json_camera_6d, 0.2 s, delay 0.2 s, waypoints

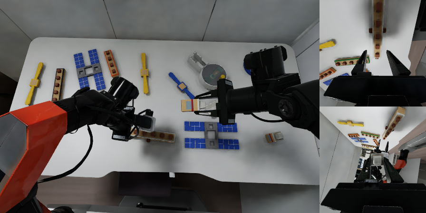R 105 -3 486, -73 8 68, 2 99 -10, 31. L -93 75 624, 26 34 91, -15 94 -31, 53. Camera 690, 0 -32 -95
{"right": {"position": [0.105, -0.003, 0.486], "rotation": [0.687, 0.056, 0.725, 0.023, 0.995, -0.099], "gripper": 0.031}, "left": {"position": [-0.093, 0.075, 0.624], "rotation": [0.955, 0.059, -0.292, -0.152, 0.939, -0.308], "gripper": 0.053}}

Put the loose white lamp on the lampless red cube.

{"right": {"position": [0.104, -0.003, 0.486], "rotation": [0.692, 0.058, 0.720, 0.022, 0.995, -0.101], "gripper": 0.000}, "left": {"position": [-0.088, 0.093, 0.666], "rotation": [0.955, 0.060, -0.291, -0.154, 0.938, -0.311], "gripper": 0.053}}
